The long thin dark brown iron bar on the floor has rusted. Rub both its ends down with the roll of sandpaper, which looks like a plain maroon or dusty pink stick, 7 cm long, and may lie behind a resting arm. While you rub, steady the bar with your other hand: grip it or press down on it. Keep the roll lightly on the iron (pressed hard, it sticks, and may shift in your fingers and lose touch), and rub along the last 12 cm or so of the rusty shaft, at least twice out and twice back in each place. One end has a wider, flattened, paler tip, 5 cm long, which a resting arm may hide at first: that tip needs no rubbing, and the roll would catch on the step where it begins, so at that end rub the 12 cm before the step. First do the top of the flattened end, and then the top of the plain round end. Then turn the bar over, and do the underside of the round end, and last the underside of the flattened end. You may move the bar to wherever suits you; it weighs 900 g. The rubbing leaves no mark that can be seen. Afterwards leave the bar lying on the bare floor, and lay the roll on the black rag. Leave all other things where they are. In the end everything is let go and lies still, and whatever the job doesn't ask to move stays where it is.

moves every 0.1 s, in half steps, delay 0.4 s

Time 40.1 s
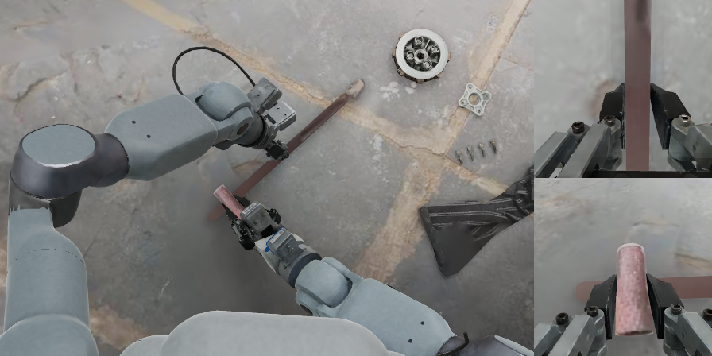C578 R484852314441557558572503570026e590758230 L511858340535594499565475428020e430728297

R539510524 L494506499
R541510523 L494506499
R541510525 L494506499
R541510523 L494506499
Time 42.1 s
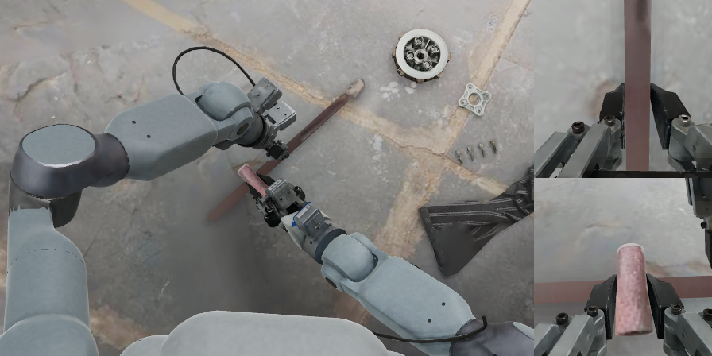C578 R495852325442557558572503569026e594755234 L511858340535594499565475428020e430728297

R481510474 L494506499
R478510470 L494506499
R476510468 L494506499
R474510465 L494506499
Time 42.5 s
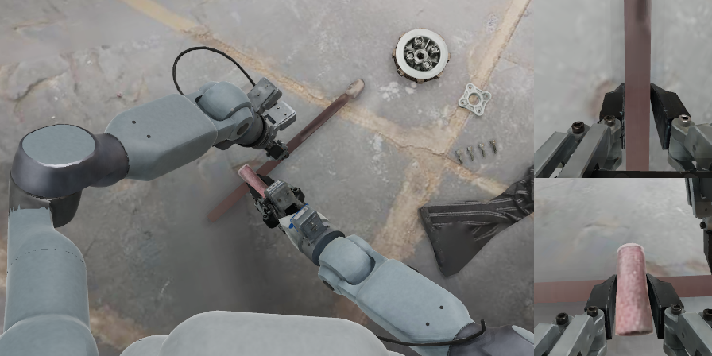C578 R495852324444558559573501568026e593756233 L511858340535594499565475428020e430728297

R476508465 L494506499
R476510465 L494506499
R478512468 L494506499
R476516468 L494506499
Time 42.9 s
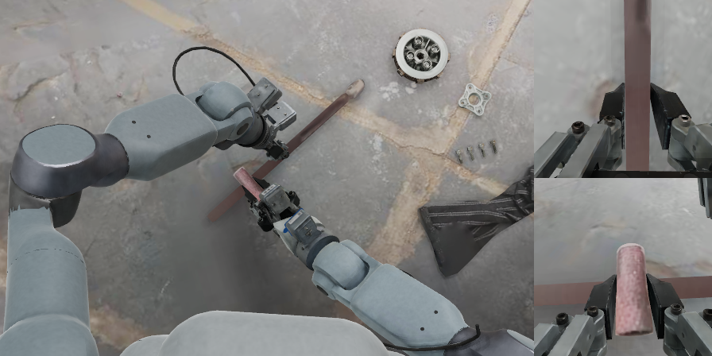C578 R493852323444557560574501568026e592757231 L511858340535594499565475428020e430728297

R474516465 L494506499
R473512461 L494506499
R469508455496494500490 L494506499
R468508453496494500490 L494506499
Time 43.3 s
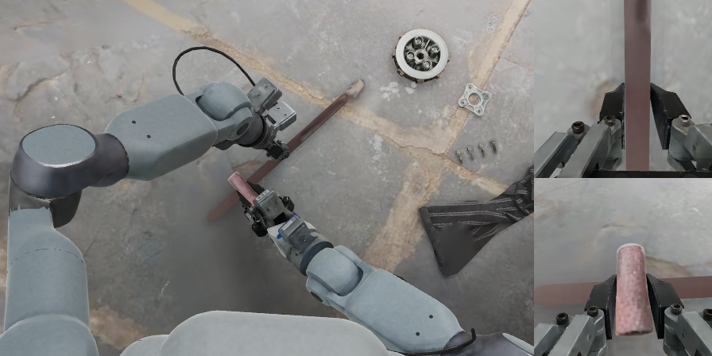C578 R490852321444557560574501568026e591757230 L511858340535594499565475428020e430728297

R476510463 L494506499
R478510468 L494506499
R476508467 L494506499
R478508466 L494506499
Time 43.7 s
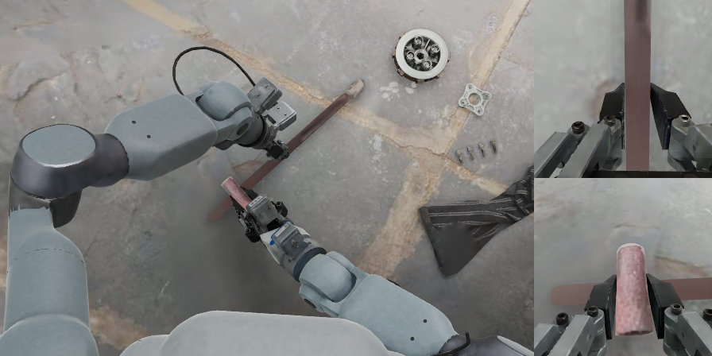C578 R487852317444557560573501568026e590758229 L511858340535594499565475428020e430728297

R478508466 L494506499
R478508468 L494506499
R478508468 L494506499
R476510467 L494506499
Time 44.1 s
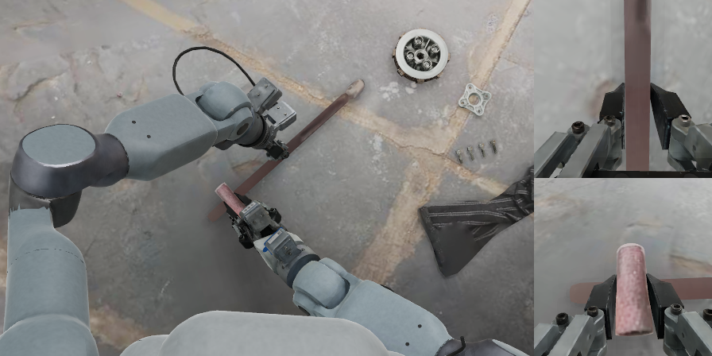C578 R484852314444557560573501568026e588759228 L511858340535594499565475428020e430728297

R478510468 L494506499
R480510468 L494506499
R480510468 L494506499
R478510468 L494506499
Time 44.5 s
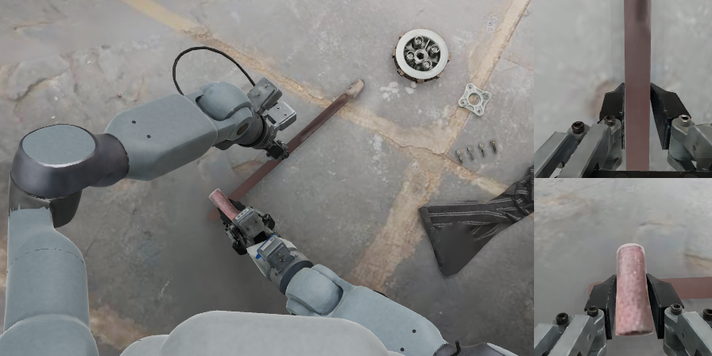C578 R481852312444557560573501568026e587759227 L511858340535594499565475428020e430728297

R478510466 L494506499
R478510464 L494506499
R492506479 L494506499
R508508497 L494506499
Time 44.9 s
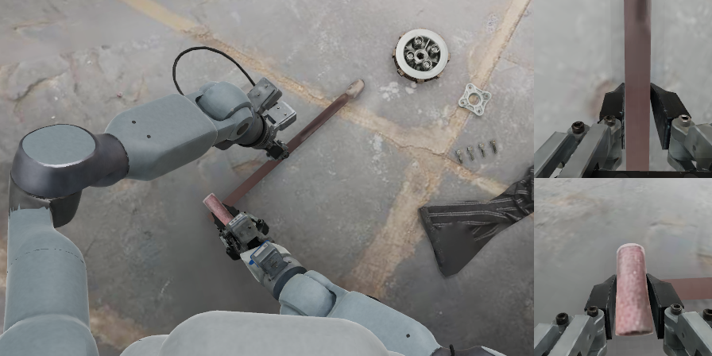C578 R478852309444557560573501568026e585760226 L511858340535594499565475428020e430728297

R515508508 L494506499
R520508514 L494506499
R526508517 L494506499
R531508523 L494506499
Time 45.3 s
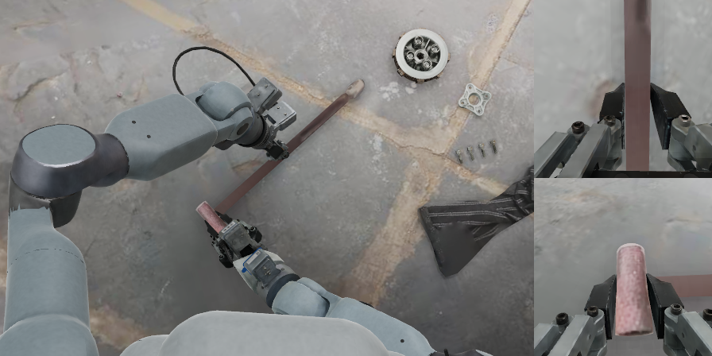C578 R475853305443557558572502569026e584760225 L511858340535594499565475428020e430728297

R535508526 L494506499
R540506530 L494506499
R540506530500504496490 L494506499
R539504528500504496490 L494506499
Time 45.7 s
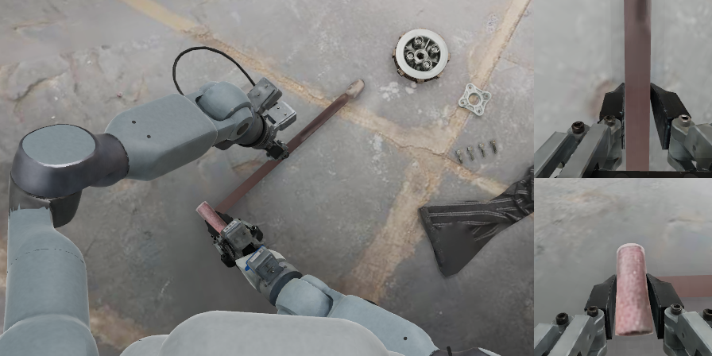C578 R475852306441557557571503571026e585760226 L511858340535594499565475428020e430728297

R537510526 L494506499
R531512521 L494506499
R531512521 L494506499
R535510526 L494506499
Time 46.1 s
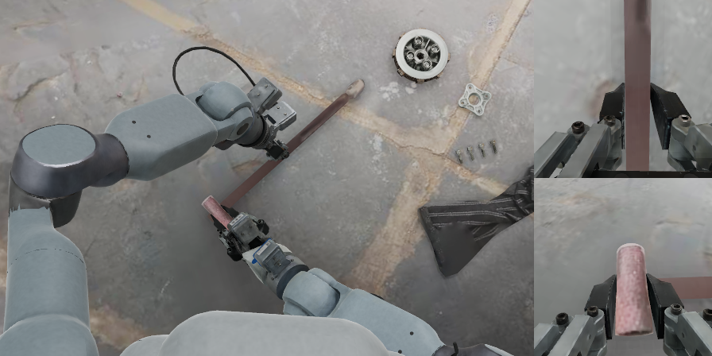C578 R479852309441557557571503570026e587759227 L511858340535594499565475428020e430728297

R542508529502504496490 L494506499
R539510526502504496490 L494506499
R533510520 L494506499
R533510520 L494506499
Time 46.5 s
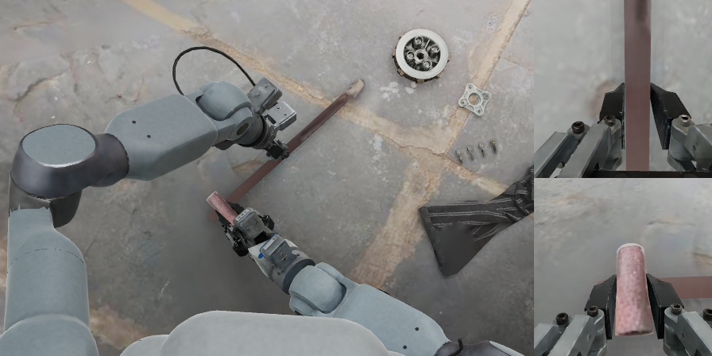C578 R481852311440557557571504571026e588759228 L511858340535594499565475428020e430728297

R539508526500504496490 L494506499
R537506524 L494506499
R535506520 L494506499
R533506520 L494506499
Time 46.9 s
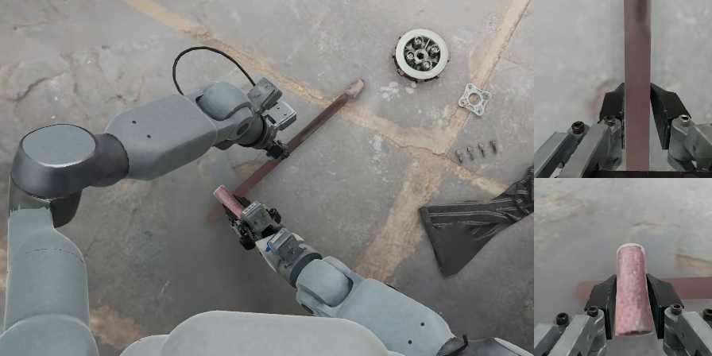C578 R484852314441557557571503570026e589758229 L511858340535594499565475428020e430728297

R528506519 L494506499
R526506519 L494506499
R528510519 L494506499
R528510519 L494506499
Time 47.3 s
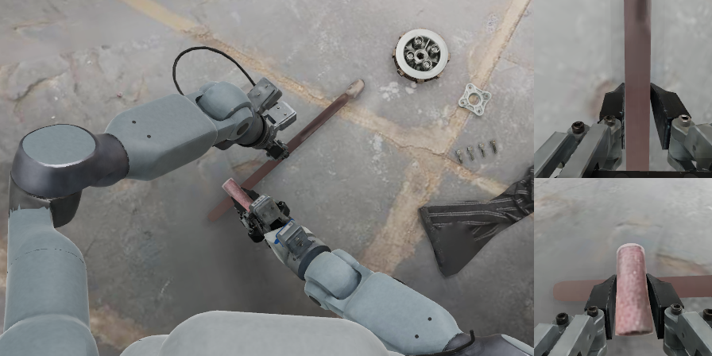C578 R489852318442557558572503570026e591757230 L511858340535594499565475428020e430728297

R533508522 L494506499
R539506528500504496490 L494506499
R539508526 L494506499
R530510519e502500498 L494506499
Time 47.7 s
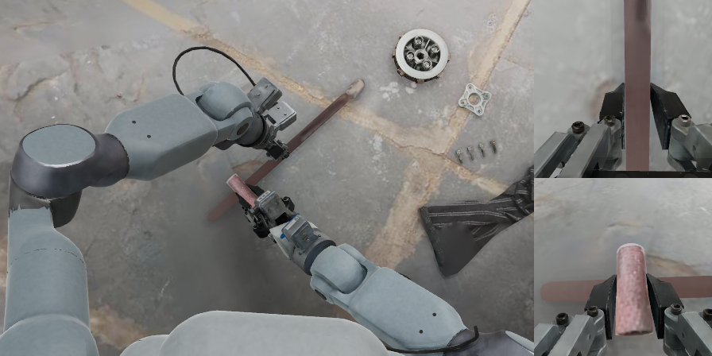C578 R490852320441557557571503570026e592757231 L511858340535594499565475428020e430728297

R530510519e500500496 L494506499
R532510518 L494506499
R530512517 L494506499
R519514508 L494506499
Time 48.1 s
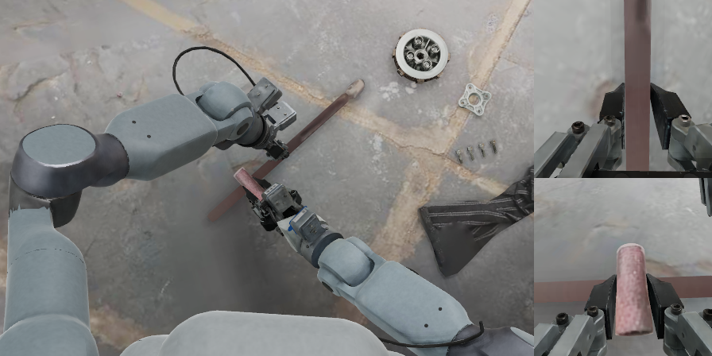C578 R494852323441557558572503570026e593756232 L511858340535594499565475428020e430728297

R514512500 L494506499
R508508497500504496490 L494506499
R508506497 L494506499
R503508492 L494506499
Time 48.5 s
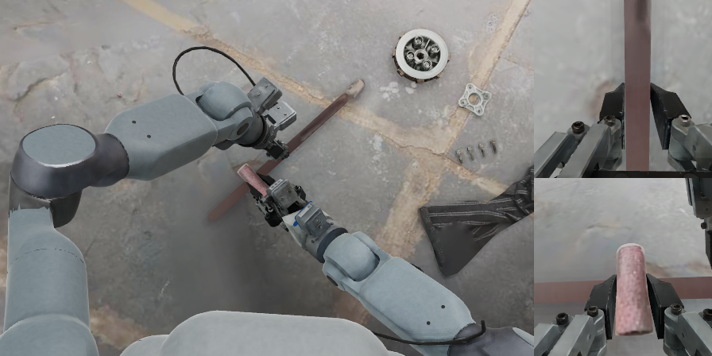C578 R495852325441557557571503570026e593756232 L511858340535594499565475428020e430728297

R496508486 L494506499
R492508481 L494506499
R485510478 L494506499
R481510472 L494506499
